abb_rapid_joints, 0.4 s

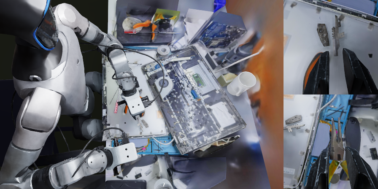R joints 30 -54 -27 -47 72 58 -9, 188 -232 74, 61 14 -78, 21 -98 -1, 19. L joints -42 12 -48 -21 -35 80 -2, 213 -100 32, 20 -63 -75, -95 -32 1, 15. Camera 222 -244 712, 2 32 -95, 100 -5 0
T_ROB_R: MoveAbsJ [30.4,-53.6,-27.1,-47.0,71.8,58.2,-8.8], vmax, fine, tool0;
T_ROB_R: g_MoveTo 18.9;
T_ROB_L: MoveAbsJ [-41.6,11.9,-47.6,-21.3,-34.8,79.7,-2.0], vmax, fine, tool0;
T_ROB_L: g_MoveTo 14.7;

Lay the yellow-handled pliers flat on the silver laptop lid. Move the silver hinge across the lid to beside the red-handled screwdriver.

T_ROB_R: g_MoveTo 0.0;
T_ROB_L: MoveAbsJ [-41.7,12.3,-49.8,-18.5,-33.7,75.9,-2.5], vmax, fine, tool0;
T_ROB_L: g_MoveTo 16.0;
